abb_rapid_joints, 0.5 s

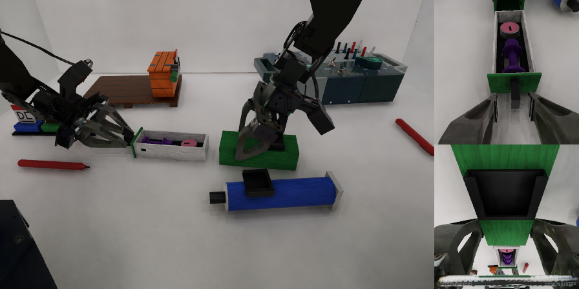R joints 34 24 36 55 21 82, 283 -15 30, 6 42 -91, -99 14 0, 57. L joints 18 45 26 -59 72 162, 316 221 26, -10 -87 -48, -99 11 0, 29. Camera -111 29 324, 80 1 -60, 0 -100 -1
T_ROB_R: MoveAbsJ [34.5,24.2,35.9,54.6,20.6,82.3], vmax, fine, tool0;
T_ROB_R: g_MoveTo 57.4;
T_ROB_L: MoveAbsJ [17.9,45.1,25.6,-58.6,71.5,162.0], vmax, fine, tool0;
T_ROB_L: g_MoveTo 29.2;

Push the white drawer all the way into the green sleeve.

T_ROB_R: g_MoveTo 45.4;
T_ROB_L: MoveAbsJ [16.3,45.6,26.3,-59.8,70.6,163.3], vmax, fine, tool0;
T_ROB_L: g_MoveTo 28.9;
